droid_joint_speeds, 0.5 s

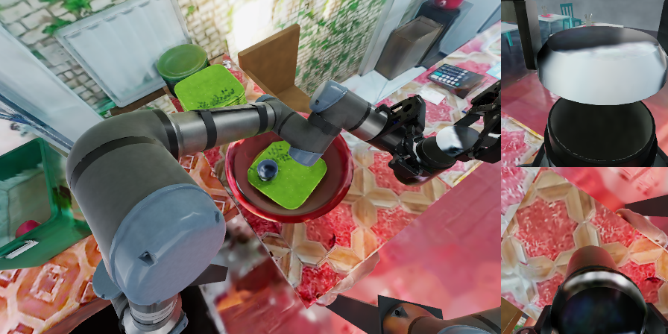R joints -66 -73 -102 -93 94 124, 391 -336 558, 2 9 -100, -98 17 0, 82. L joints -125 -122 -91 -15 35 41, 393 -326 478, -16 -89 -42, -98 17 1, 85. Camera 72 3 962, 43 18 -88, 20 -97 -10

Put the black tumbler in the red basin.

[0.00, -0.04, 0.22, -0.18, 0.00, 0.00, 0.52, 0.06, 0.15, -0.03, -0.20, -0.04, 0.09, 0.49]
